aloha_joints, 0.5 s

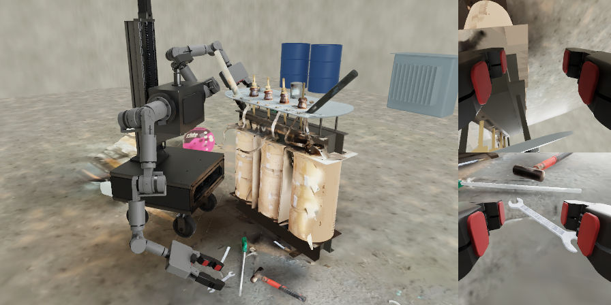R joints -79 68 -23 -5 75 -61 27, 420 -431 30, 78 36 -51, 38 -92 -8, 106. L joints 63 -106 -42 -115 -16 -74 88, 298 464 706, 55 0 -84, 51 79 33, 106. Camera 945 -1737 1199, -32 88 -34, 94 34 0
[1.099, -1.850, -0.726, -2.001, -0.280, -1.295, 1.538, 1.00, -1.385, 1.182, -0.407, -0.083, 1.303, -1.072, 0.478, 1.00]

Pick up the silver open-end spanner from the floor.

[1.099, -1.850, -0.726, -2.001, -0.280, -1.295, 1.538, 1.00, -1.441, 1.198, -0.361, -0.092, 1.331, -1.108, 0.412, 1.00]
